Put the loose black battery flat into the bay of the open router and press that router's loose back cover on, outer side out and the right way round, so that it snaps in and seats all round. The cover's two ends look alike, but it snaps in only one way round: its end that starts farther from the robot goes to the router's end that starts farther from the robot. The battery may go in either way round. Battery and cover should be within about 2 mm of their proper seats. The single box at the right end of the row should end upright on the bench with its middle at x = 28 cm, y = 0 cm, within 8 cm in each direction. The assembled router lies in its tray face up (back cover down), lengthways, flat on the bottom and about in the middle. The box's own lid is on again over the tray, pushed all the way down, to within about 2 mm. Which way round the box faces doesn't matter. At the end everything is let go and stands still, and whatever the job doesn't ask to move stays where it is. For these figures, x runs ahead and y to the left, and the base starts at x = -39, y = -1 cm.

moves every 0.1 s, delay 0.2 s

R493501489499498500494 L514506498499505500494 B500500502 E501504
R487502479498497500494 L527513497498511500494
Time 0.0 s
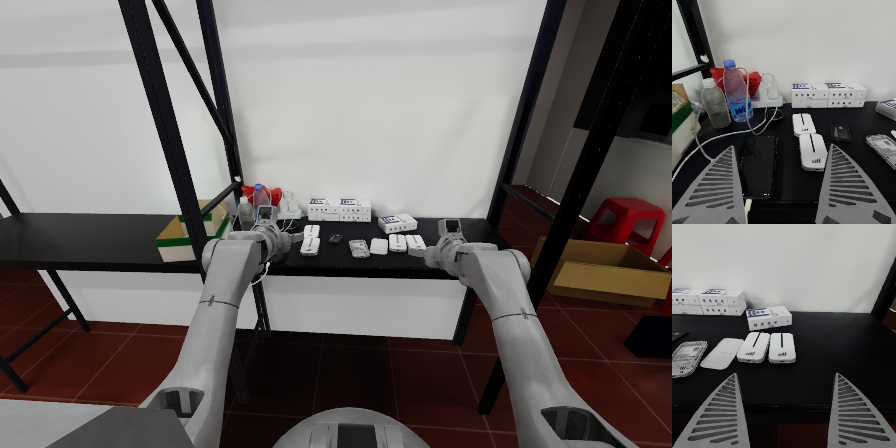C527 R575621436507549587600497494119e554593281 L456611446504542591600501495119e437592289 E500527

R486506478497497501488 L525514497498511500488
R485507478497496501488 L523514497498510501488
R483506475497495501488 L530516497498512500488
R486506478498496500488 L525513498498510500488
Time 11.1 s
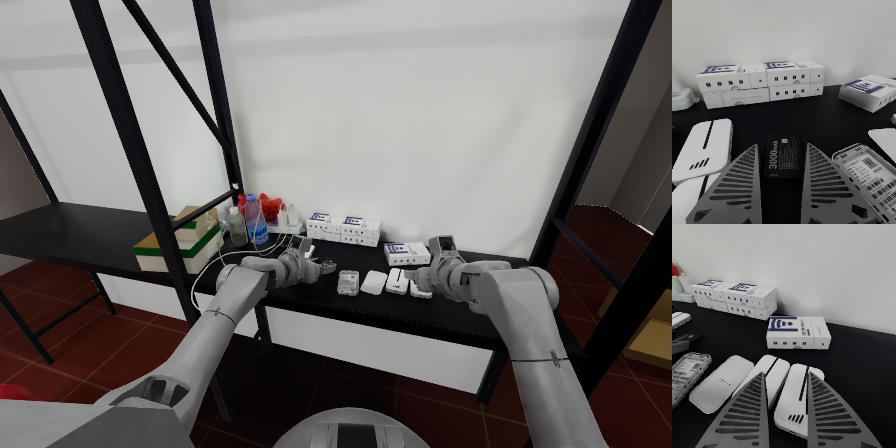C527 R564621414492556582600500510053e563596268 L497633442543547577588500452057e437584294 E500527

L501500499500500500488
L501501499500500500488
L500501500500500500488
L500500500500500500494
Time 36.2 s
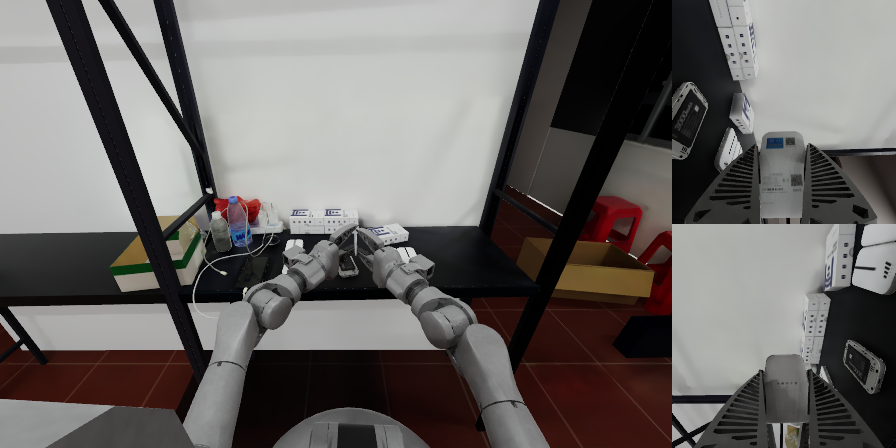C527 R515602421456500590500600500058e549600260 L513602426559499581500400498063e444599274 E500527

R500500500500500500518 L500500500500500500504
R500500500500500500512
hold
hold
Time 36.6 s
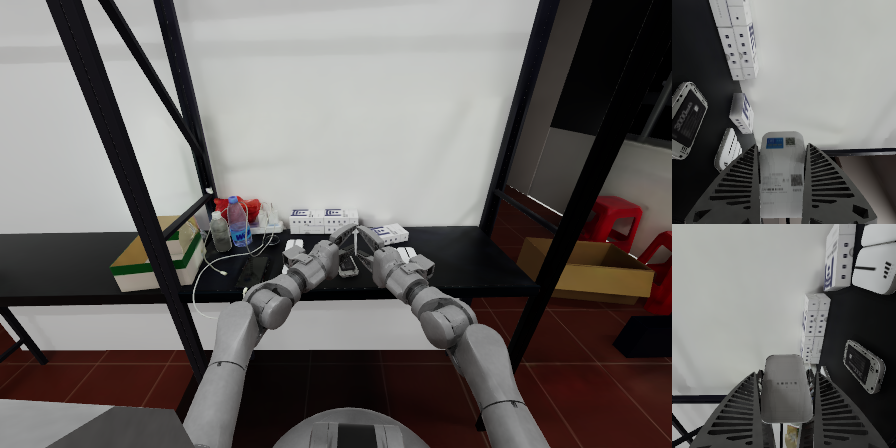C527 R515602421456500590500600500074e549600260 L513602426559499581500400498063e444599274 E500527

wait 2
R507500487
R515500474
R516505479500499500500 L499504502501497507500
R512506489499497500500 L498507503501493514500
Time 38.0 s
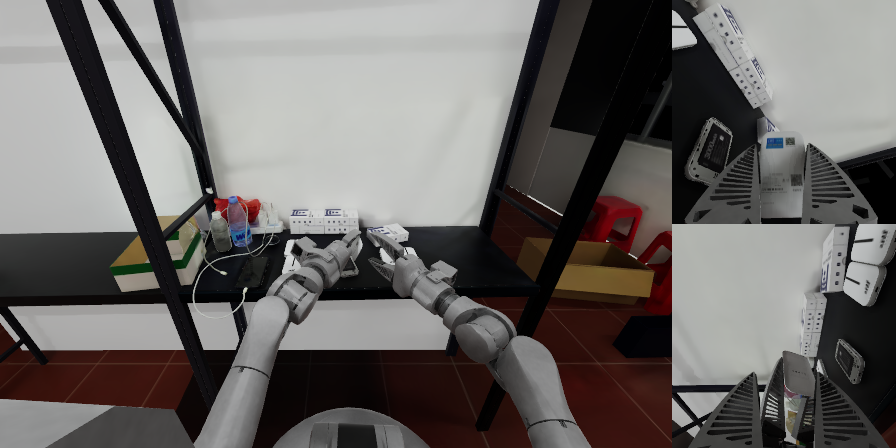C527 R525602411449499586499600500075e559602256 L511609429537519591546411500063e448600272 E500527

R511500498501497499500 L496506504498495518500
R511499498501497499500 L497505505497495518500
R512498498500497500500 L497505505497496517500
R512498498500497500500 L499505504497497517500e501493519
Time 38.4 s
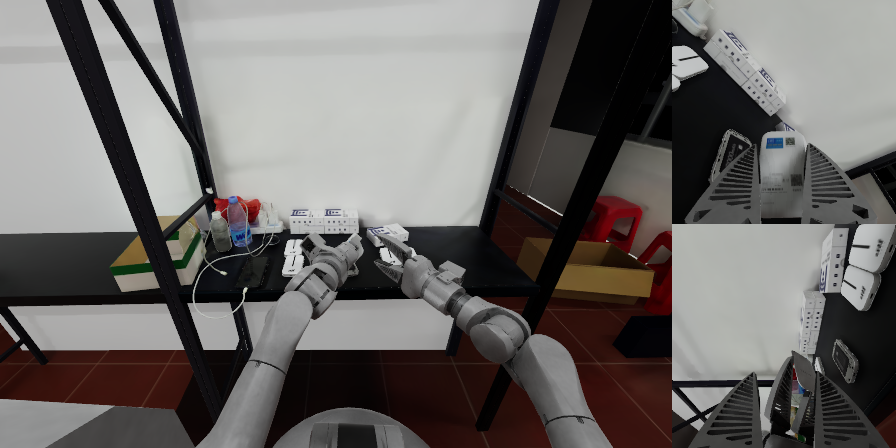C527 R528603410445500584500600500075e564602258 L510613430524531592567426507063e450599275 E500527

R512500498500497500500 L499508504496497518500e501491522
R512500498501497500500 L495507505495497518500
R512499498501497500500 L496507505495497518500
R512498498500497500500 L499506505495498518500
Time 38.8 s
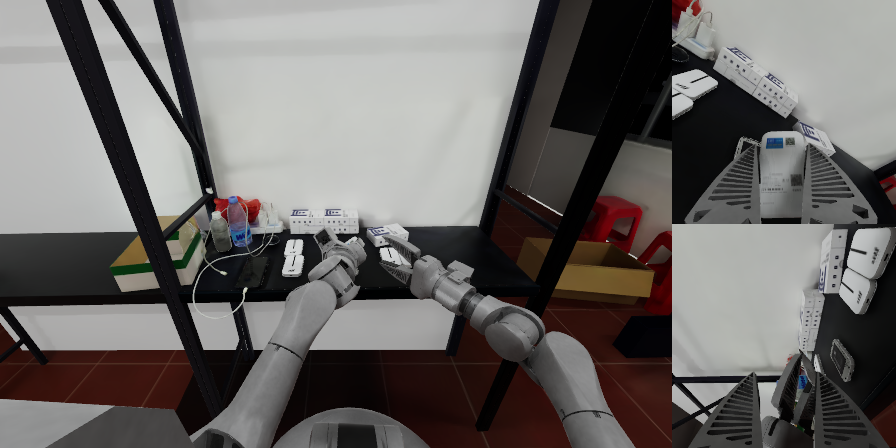C527 R533603408441499581499600500075e569602260 L509617431509541591585449515063e453595284 E500527

R512498498500497499500 L499506504493499517500
R512499498501497499500 L498505504493499517500
R512499498501497500500 L500504505493499517500
R513498498500497500500 L500505505492499517500e522482523
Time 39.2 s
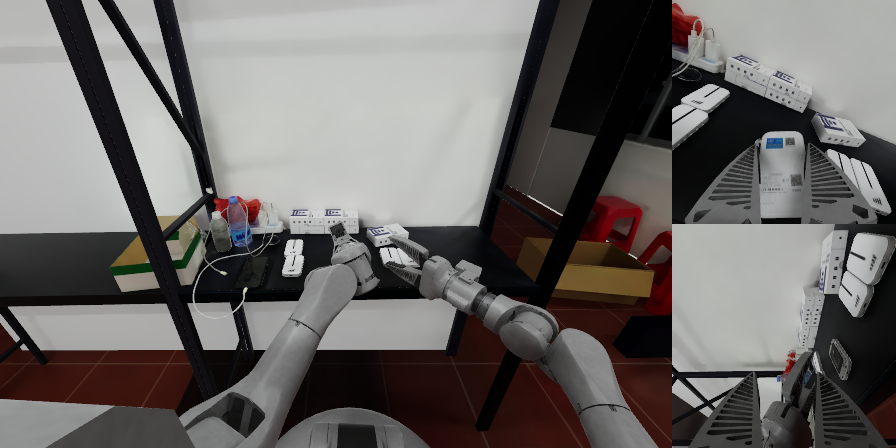C527 R536603407438500578500600500075e574601262 L508621432497548587593470520063e457591292 E500527

R513497498500497500500 L500507505492499517500e523480521
R512498498500497500500 L502512503492500516500
R510498499 L501512503495500509500
R508497500501498500500 L500509503499500503500
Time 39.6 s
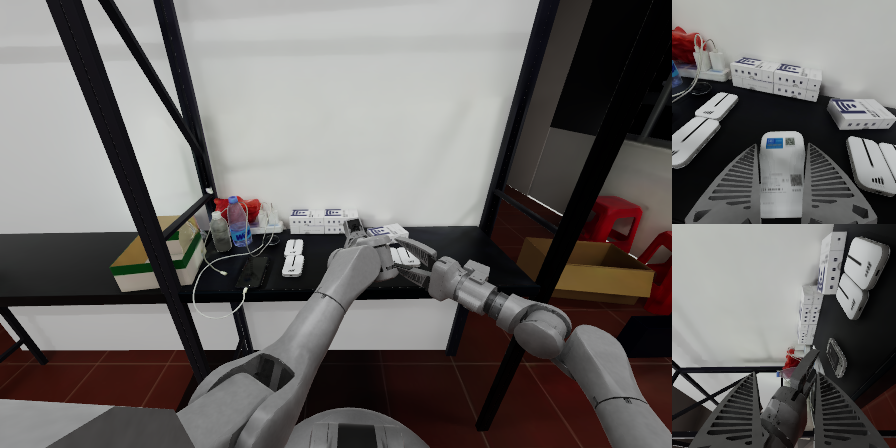C527 R540603405434500575500600500075e578599264 L507626434483555582597496523063e463584300 E500527

R505497500 L499508502
R504497500 L500508501
R503498499 L499507501
R504498500 L499506501499500501500
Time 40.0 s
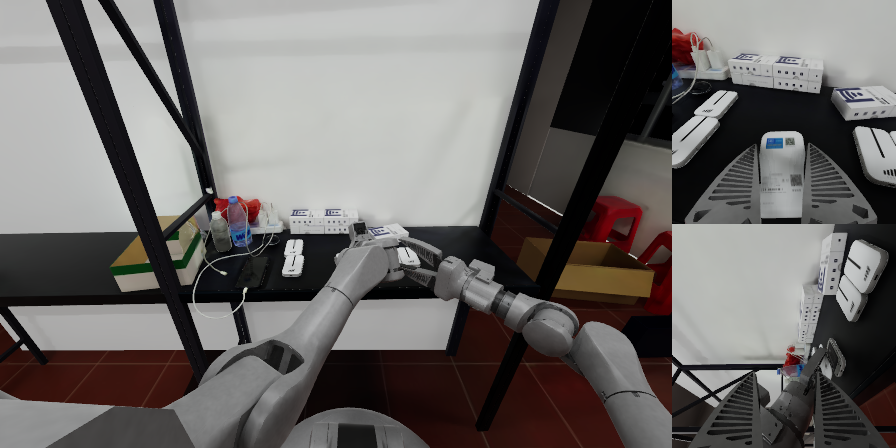C527 R541603405433500574500600500075e581599266 L507629434482556581597498523063e465581303 E500527

R504498500 L500506501
R504498500501499500500 L501505501e505501497
R504497500 L500504501e504502496
R503499500 L503505498
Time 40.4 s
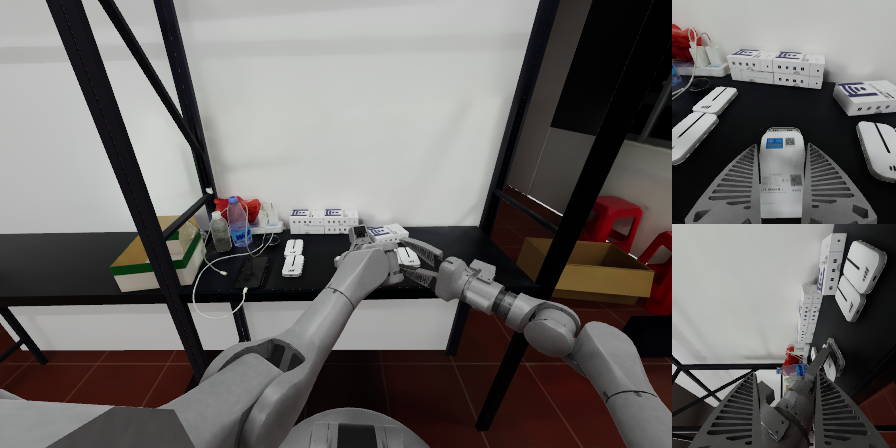C527 R542603405432499574499600500075e581598266 L506631435481556581597499524063e466581303 E500527

L500502499
hold
hold
hold
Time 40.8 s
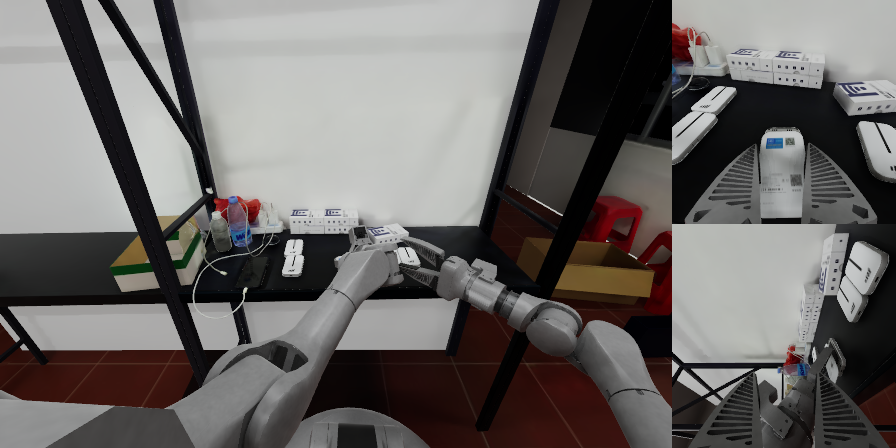C527 R542603405432499573500600501075e582598267 L507632435481556580597499523063e467581302 E500527

R502499501
hold
hold
hold
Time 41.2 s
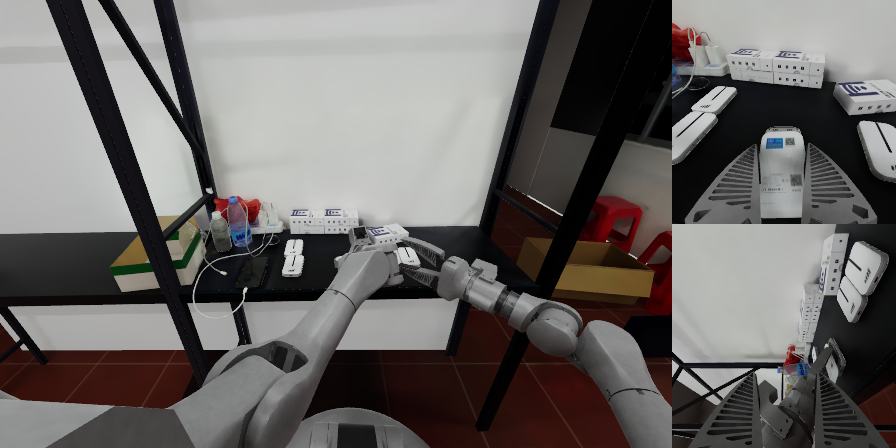C527 R543603405432499573500600501075e582598267 L507632435481556580597499523063e467581302 E500527

hold
L500500503
L499500505
L498499506
L498498507501500501500
L498498508
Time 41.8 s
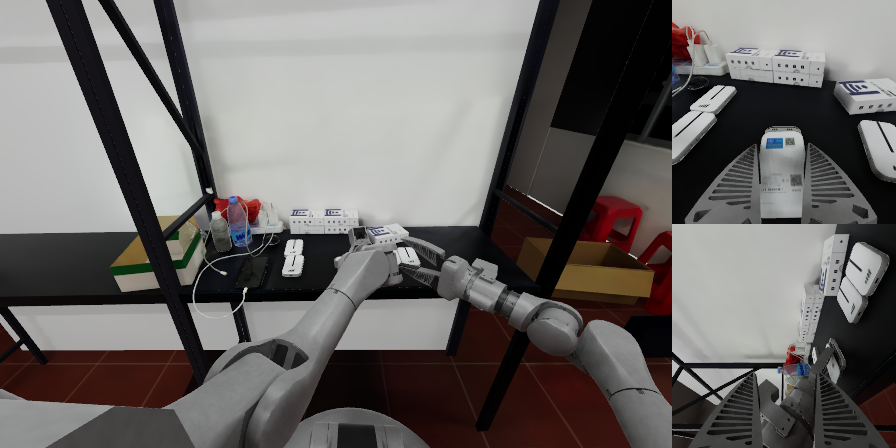C527 R543603405432499573500600501075e582598267 L507633436481557580597499523063e467580303 E500527

L499498507
L499497507
L498498507
L498498507
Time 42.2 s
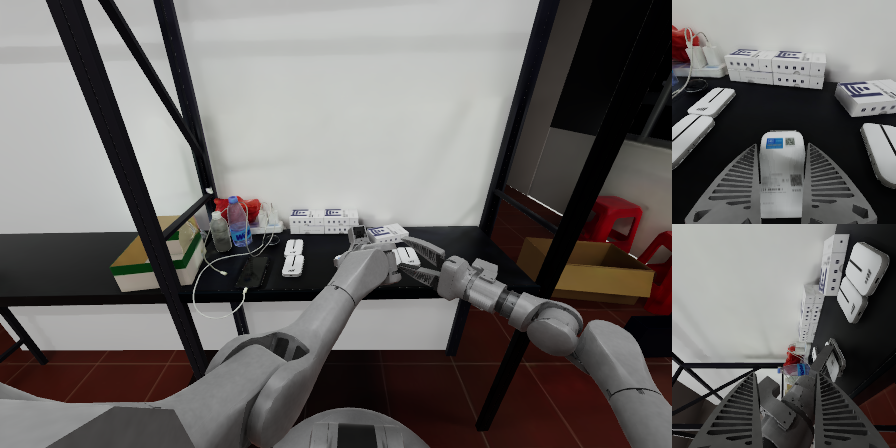C527 R543603405432499573500600501075e582598267 L506633438481556581597500523063e467579305 E500527

L498500506
L499501506
L499501506
L499502504
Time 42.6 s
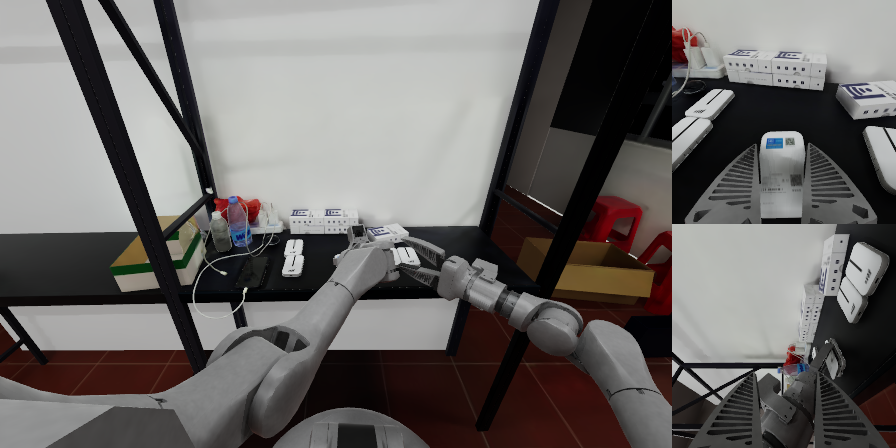C527 R543603405432499573500600501075e582598267 L506634440481556581597500523063e467577306 E500527

L499503502
L499505501
L500506501
L500508500
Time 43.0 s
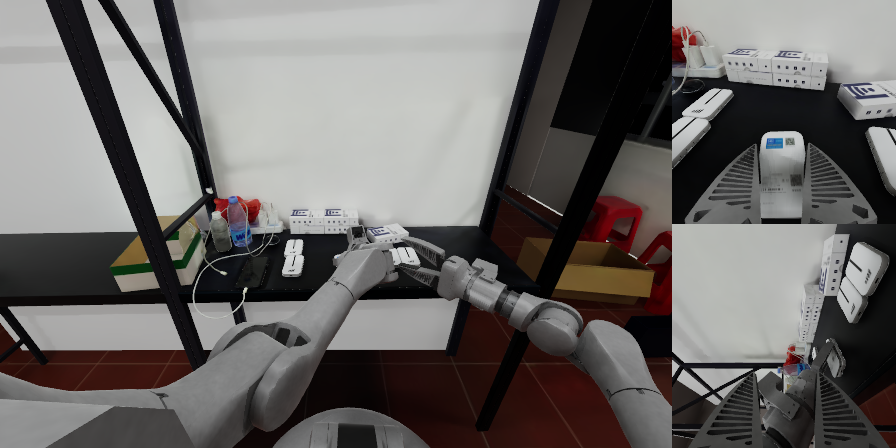C527 R543603405432499573500600501075e582598267 L506635441481556581597499523063e467576307 E500527

L501504500
L501506499
L501508499e495498503
L500500500500500500500
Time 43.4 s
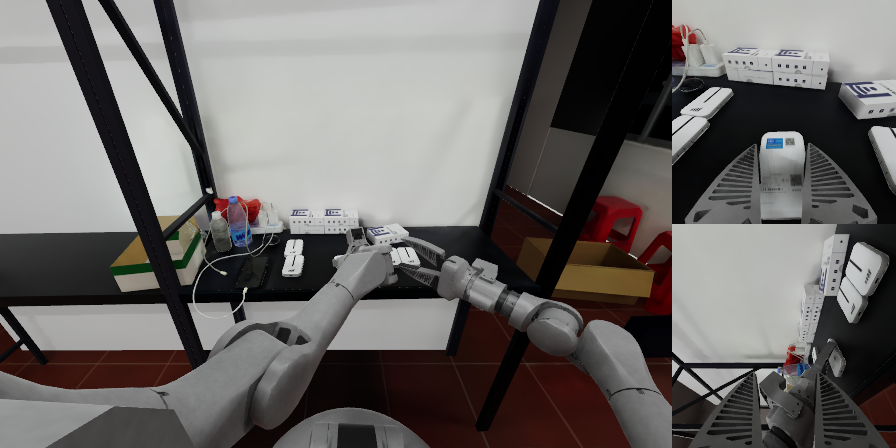C527 R543603405432499573500600501075e582598267 L506636442481555582597499523062e467576308 E500527

L500500500
hold
L501502499
L501502499
